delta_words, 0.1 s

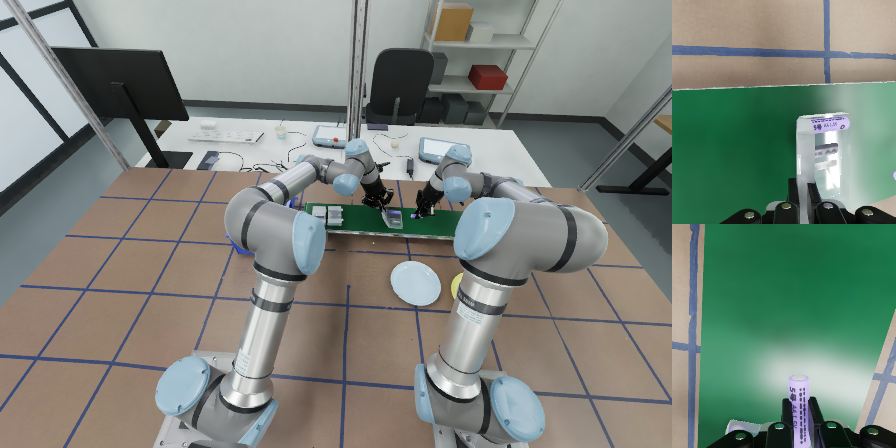R 345 814 760, -20 98 4, 12 6 -99, 14. L 204 803 782, 42 91 -4, 90 -42 -7, 9. Camera 936, 1 75 66, 100 -2 0

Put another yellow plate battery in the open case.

R left 58 away 31 tipnear 3 cw 9 tipleft 2 close 14 L right 0 close 9
